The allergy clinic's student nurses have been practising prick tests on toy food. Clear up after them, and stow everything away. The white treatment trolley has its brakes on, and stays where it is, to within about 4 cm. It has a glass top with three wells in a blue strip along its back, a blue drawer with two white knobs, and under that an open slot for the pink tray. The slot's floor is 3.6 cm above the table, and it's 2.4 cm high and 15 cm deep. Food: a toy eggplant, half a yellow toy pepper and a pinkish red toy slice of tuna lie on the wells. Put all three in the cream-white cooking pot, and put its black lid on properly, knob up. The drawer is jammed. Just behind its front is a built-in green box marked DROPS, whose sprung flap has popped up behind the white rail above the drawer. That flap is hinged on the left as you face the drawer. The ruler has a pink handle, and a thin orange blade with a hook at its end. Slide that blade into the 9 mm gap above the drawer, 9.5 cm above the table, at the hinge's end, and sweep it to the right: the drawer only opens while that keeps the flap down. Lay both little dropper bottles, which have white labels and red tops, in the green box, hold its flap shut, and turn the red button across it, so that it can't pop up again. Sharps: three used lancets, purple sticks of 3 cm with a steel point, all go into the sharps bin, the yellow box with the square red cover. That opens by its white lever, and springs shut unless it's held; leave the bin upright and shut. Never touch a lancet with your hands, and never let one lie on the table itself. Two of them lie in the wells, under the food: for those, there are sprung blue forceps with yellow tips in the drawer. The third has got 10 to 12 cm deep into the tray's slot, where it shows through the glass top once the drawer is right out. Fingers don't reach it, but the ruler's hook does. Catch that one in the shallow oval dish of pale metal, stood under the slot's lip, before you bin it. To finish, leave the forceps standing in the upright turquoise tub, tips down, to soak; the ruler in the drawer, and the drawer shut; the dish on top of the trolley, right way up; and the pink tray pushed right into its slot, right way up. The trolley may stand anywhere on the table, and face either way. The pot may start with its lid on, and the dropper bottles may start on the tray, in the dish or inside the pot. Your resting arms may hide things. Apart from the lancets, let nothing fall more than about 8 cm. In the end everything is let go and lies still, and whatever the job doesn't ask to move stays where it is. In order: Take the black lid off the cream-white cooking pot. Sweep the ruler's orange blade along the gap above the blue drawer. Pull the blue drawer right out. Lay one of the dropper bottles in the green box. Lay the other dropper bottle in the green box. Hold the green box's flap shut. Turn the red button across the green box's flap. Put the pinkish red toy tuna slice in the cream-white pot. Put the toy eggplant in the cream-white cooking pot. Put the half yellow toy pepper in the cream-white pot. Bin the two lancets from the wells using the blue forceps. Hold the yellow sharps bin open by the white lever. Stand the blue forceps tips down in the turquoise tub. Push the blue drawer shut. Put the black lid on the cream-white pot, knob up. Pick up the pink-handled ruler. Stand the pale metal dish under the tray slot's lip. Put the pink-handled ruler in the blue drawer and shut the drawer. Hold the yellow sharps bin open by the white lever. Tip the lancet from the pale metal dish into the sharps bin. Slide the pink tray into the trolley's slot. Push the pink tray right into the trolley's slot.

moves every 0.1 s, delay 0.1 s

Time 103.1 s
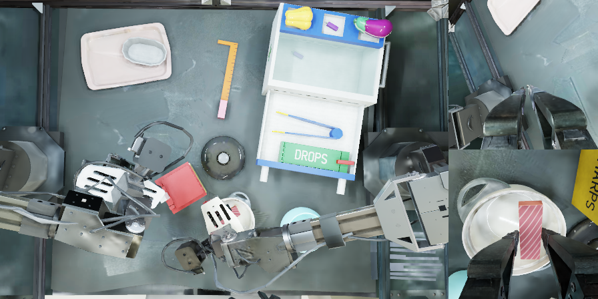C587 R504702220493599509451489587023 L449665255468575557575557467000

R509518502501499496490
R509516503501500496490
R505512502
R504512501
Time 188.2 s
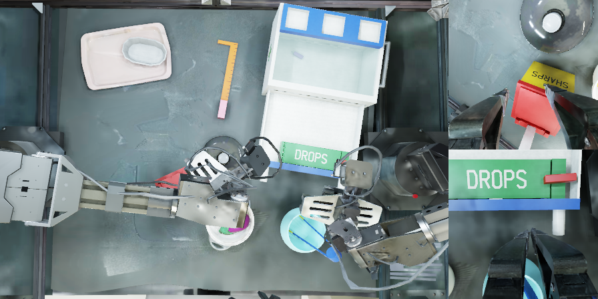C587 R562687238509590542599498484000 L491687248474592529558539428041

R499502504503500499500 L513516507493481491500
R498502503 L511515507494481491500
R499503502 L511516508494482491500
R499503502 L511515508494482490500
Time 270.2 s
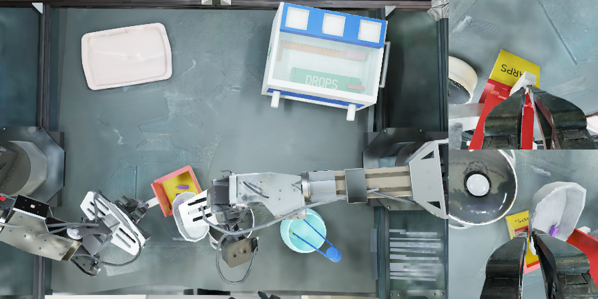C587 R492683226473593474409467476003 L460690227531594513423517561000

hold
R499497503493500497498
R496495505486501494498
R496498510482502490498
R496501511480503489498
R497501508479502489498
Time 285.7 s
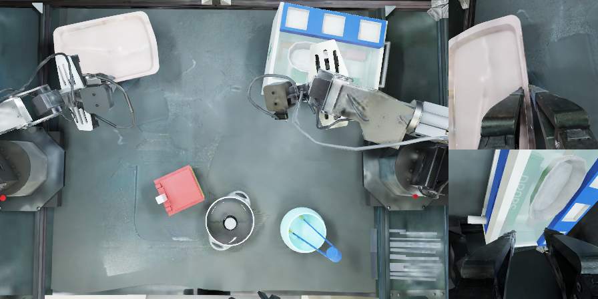C587 R558665294523590536471471591033 L444684297553573542513542410004

R515504488495480495505 L530459483498504494498
R515504488494480495507 L536468480497505495498
R515504488494479495505 L539473479497505495498
R515504488494480494507 L539479478497505496498
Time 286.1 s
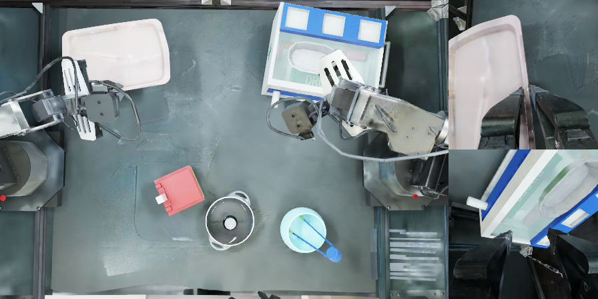C587 R562665291518592536450477583040 L452677290557574536509538408004

R514504488494480494505 L540480478498504496498
R510505491496487496500 L530483487500503496498
R511506491496488496505 L531483487500503496498
R512506490495484495500 L535484485499502496498
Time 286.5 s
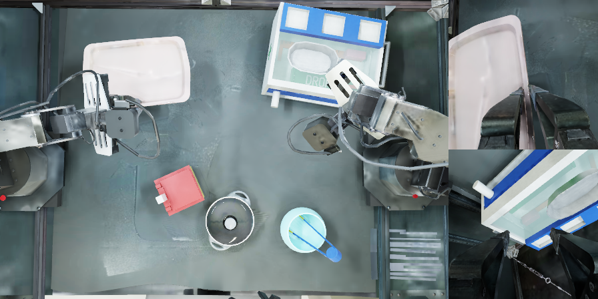C587 R566663288513593536432482571046 L461675282558575530505534406004

R509507492496488495500 L530485487500502495498
R510507491496487495500 L532486485500503496498
R512507490495484494500 L536485484500503496498
R509507492496488495500 L531485487500502496498
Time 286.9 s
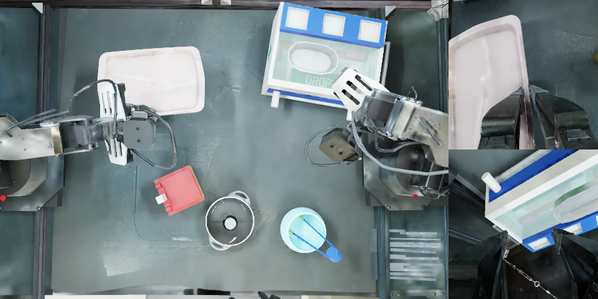C587 R570663286509594534418487556049 L471675275559576527502532405004

R511507491495488495500 L532485485500502495498
R513507490494484494500 L536485485499501495498
R510507492495488495500 L530484488500502495498
R511507492495488494500 L532485487500502496498
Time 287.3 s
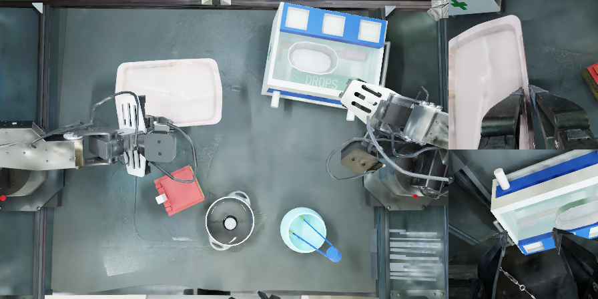C587 R573662283505595532410491543049 L478675270560576525500531405004

R514507491495485493500 L537485485500502496498
R516507490494482493500 L542485481500502496498
R517506490494481493500 L544484480499502495498
R512507493495488494500 L545484482499502495498
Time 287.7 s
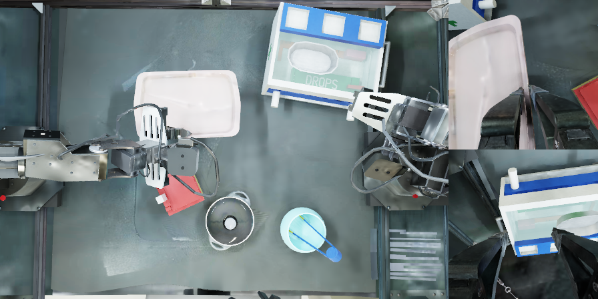C587 R577661280502596529402496520049 L490675263560577523497531405004

R506508496496496495500 L545484483500502495498
R503509498497500496500 L544484484499502495498
R502509498498500496500 L544484485499502495498
R502509498498500496500 L544483486499502494498
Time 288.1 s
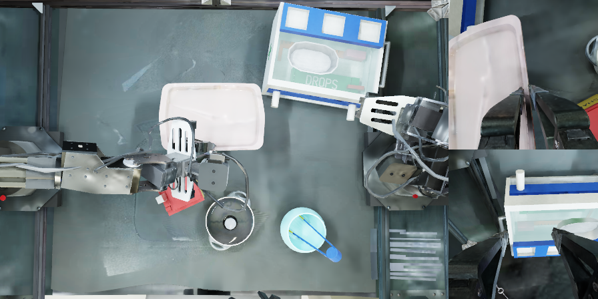C587 R578661279501596528401497516049 L502676257560577521495530405004

R502509498498500496500 L544483486499502495498
R501506499499501497500 L544482486499503495498
R499503500 L543482486499503495498
L543482487499502494498
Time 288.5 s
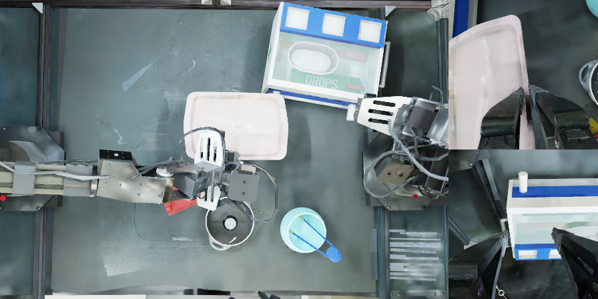C587 R579663279505596527401500516049 L515677253560578519492529405004

L544481487499502494498
L544482486499502494498
L544481486499502494498
L543483487499502494498
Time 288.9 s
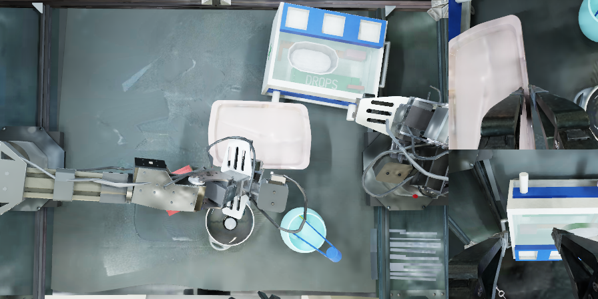C587 R579663279505596526401501516049 L528678248561578517490528405004

L543484487498503494498
L543486486498503494498
L543488488498502494498
L540493490498502494498
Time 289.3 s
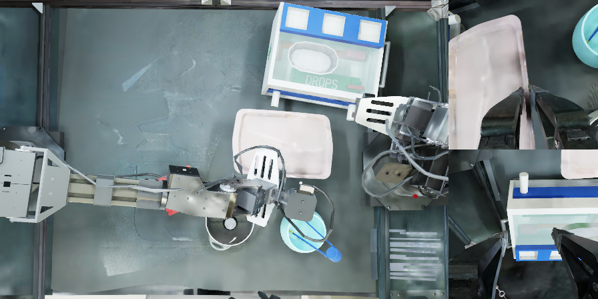C587 R579663279505596526401501517049 L539682244561578514487527405004

L538497492498502494498
L533502498498502493498
L528504503499502493498
L522507509499502493498
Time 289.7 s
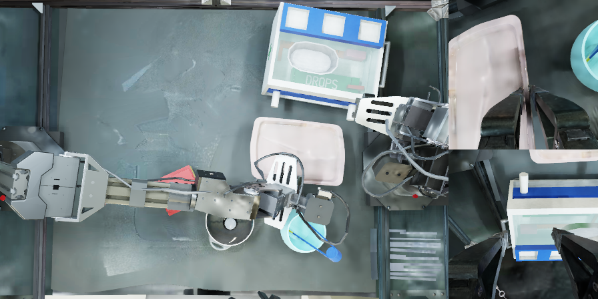C587 R579663279505596526401501517049 L548692240561579511484526405004

L518505513499502493498
L515496516499501493498
L512491520501499494498
L511488521503499494498
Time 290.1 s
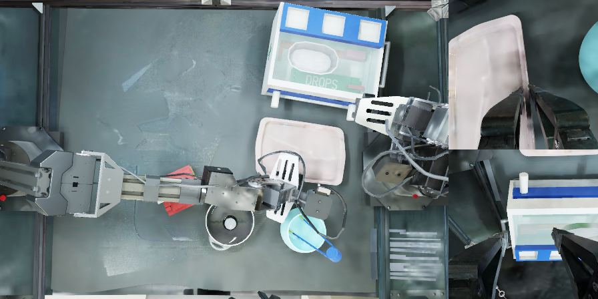C587 R578663279505596526401501516049 L551702242562578509482526405004

L511487520504499493498
L510485520504499493498
L510484518504499493498
L510480514503499494498
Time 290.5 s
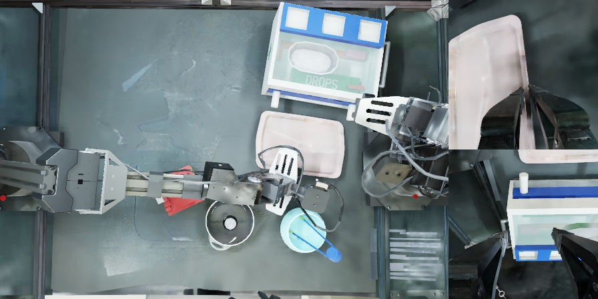C587 R578663279505596526401501516049 L552705246563577513481531407004

L510480513502499494498
L509482512503499494498
L510481513503499493498
L510482513504499493498
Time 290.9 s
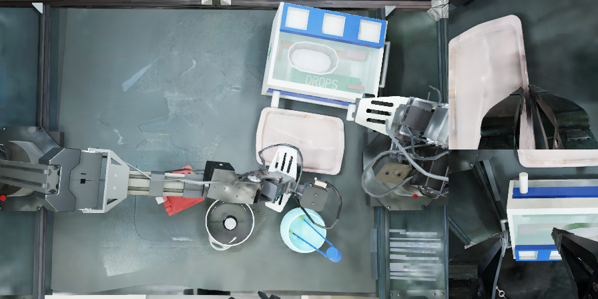C587 R578663279505596526401501516049 L552707248563576515481534408004

L510481512503499493498
L509480510502499494498
L509478508501499494498
L509476507500499494498
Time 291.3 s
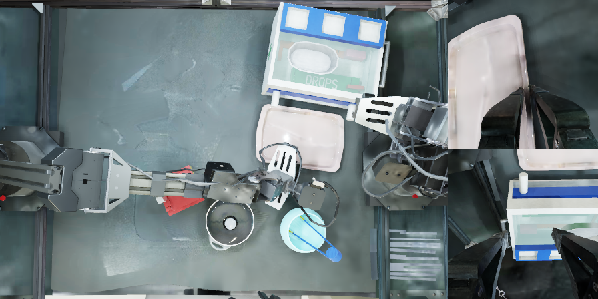C587 R578663279505596526401501516049 L552708250564575518482538409004

L508476506499499495498
L509476506499499495498
L509476506499499494498
L509476505500500495498
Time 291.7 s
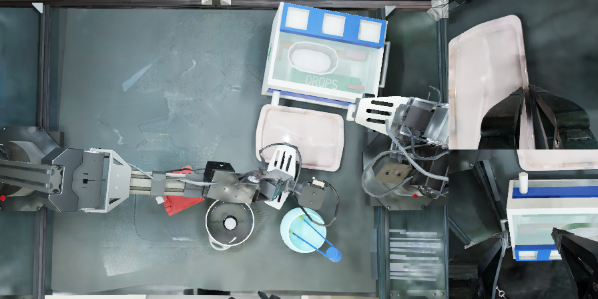C587 R578663279505596526401501516049 L552708250564575519482538409004

L507479505500500495498
L506480503500499496498
L504484500
L502490500
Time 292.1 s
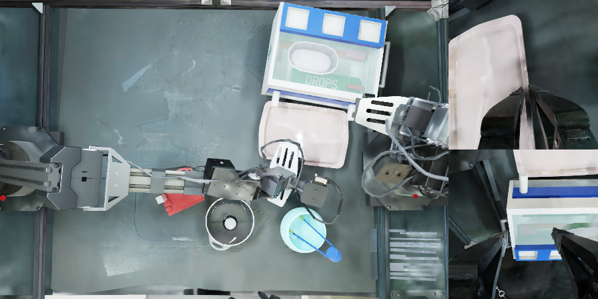C587 R578663279505596526401501516049 L554705251566573519484539409004

L501494499
L500498499
hold
hold
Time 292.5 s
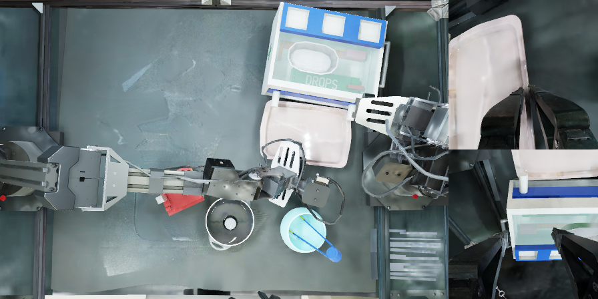C587 R578663279505596526401501516049 L554703252567572519484539409004

hold
L498497500503503500498
L495495500506506499498
L496497507506505500498
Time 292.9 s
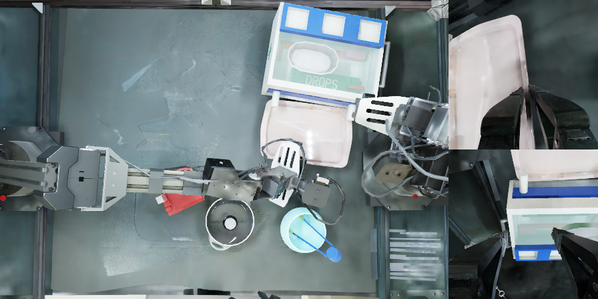C587 R578663279505596526401501516049 L554701252568570520483541411004

L498502511503503501498
L498507509
L498507513
L499507513
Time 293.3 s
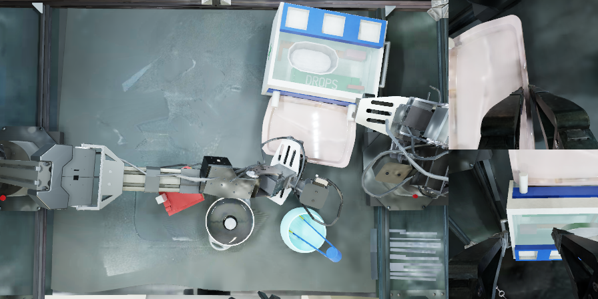C587 R578663279505596526401501516049 L554700253569570519481544412004

L499507513
L499505510
L500506509
L500505509
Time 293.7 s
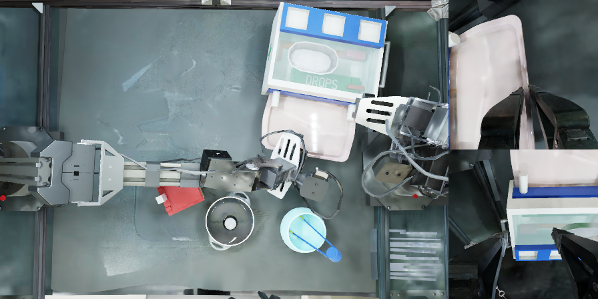C587 R578663279505596526401501516049 L554700256569570519481543412004

L501505510
L501505511
L501505508
L501506505
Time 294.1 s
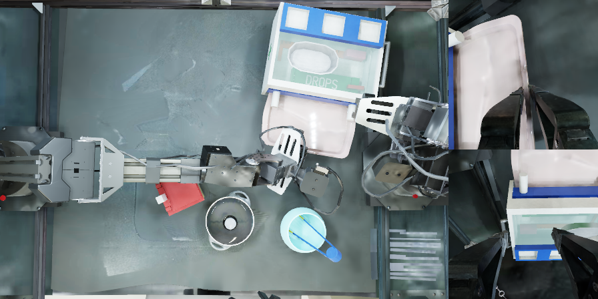C587 R578663279505596526401501516049 L554700259569570520481544412004

L500507503
L500508502
L500508502
L500508502
L499508502
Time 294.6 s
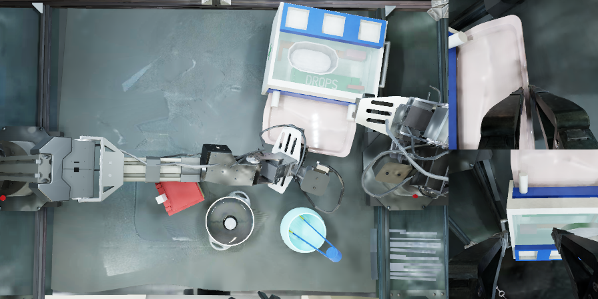C587 R578663279505596526401501516049 L555699259569570519481544412004

L499509502
L499509502
L499506501
L499504500
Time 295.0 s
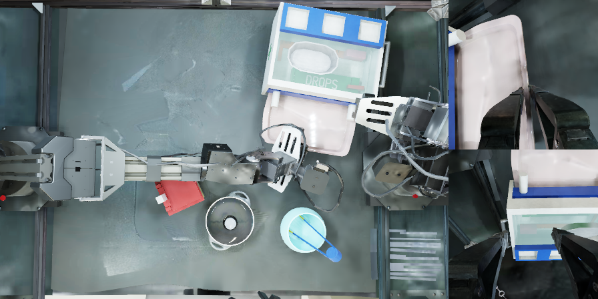C587 R578663279505596526401501516049 L554701260568570519480543412004

hold
L500502499
L499502500
hold
hold
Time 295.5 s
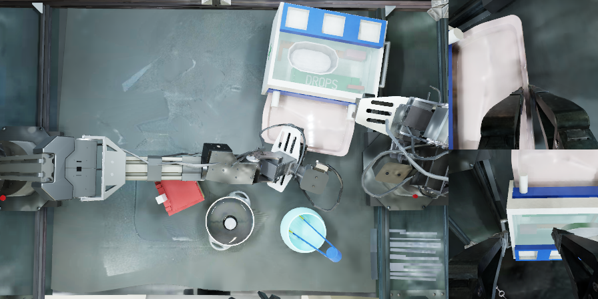C587 R578663279505596526401501516049 L554701260568570519480543412004

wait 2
L502500508
L503501517
L505500525500499500498
L505500528
L504500519
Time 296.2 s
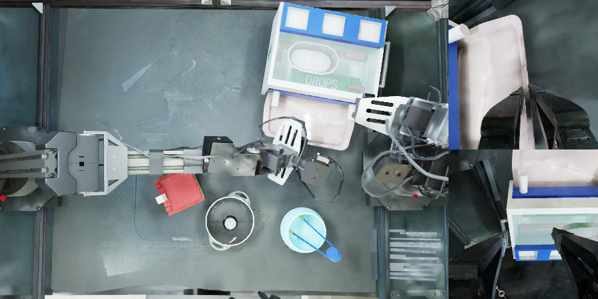C587 R578663279505596526401501516049 L555702266568571520480544412004

L503501514
L503500510
L503500510
L502500509
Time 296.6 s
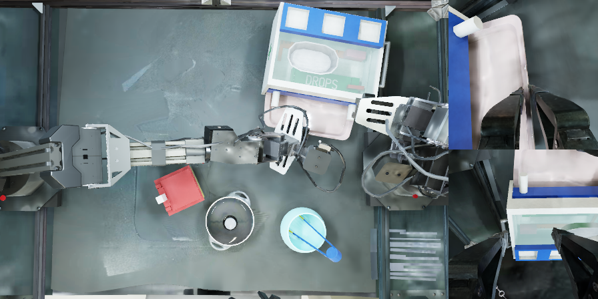C587 R578663279505596526401501516049 L556702270568571520480544412004

L502500508
L502500509
L502500509
L502501510
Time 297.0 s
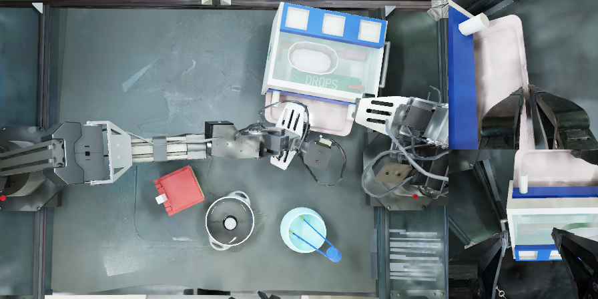C587 R578663279505596526401501516049 L557702273568571520480544412004

L502501510
L502500506
L500500505
L500501502
